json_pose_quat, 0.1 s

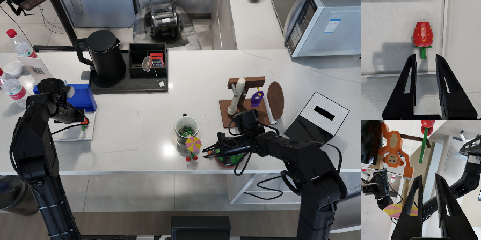R 319 -56 105, -4 84 -54, -96 -19 -22, 14. L 460 419 80, 32 -3 -95, 4 -100 4, 20. Camera 2 28 918, 48 1 -88, 1 -100 0
{"right": {"position": [0.319, -0.056, 0.105], "rotation": [0.376, -0.709, 0.516, 0.300], "gripper": 0.014}, "left": {"position": [0.460, 0.419, 0.080], "rotation": [0.019, 0.987, 0.023, 0.161], "gripper": 0.020}}

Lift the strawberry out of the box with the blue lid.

{"right": {"position": [0.320, -0.056, 0.104]}, "left": {"position": [0.460, 0.419, 0.081], "gripper": 0.021}}
